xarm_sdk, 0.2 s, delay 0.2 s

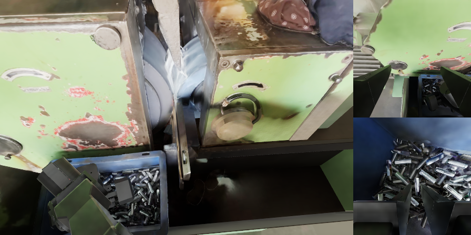R 336 106 79, 30 24 -92, 31 -94 -14, 16. L 354 250 411, 78 -1 -63, -1 -100 1, 86. Camera 179 -101 640, 60 -5 -80, -8 -100 0
right.set_servo_cartesian([336.5, 105.5, 78.7, -171.2, -20.9, 14.9])
right.set_gripper_position(156)
left.set_servo_cartesian([353.7, 249.7, 411.1, 179.4, -51.3, 0.0])
left.set_gripper_position(850)

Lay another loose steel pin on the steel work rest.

right.set_servo_cartesian([336.2, 105.1, 69.1, -171.5, -20.8, 14.8])
right.set_gripper_position(153)
left.set_servo_cartesian([353.7, 249.7, 411.1, 179.4, -51.4, 0.0])
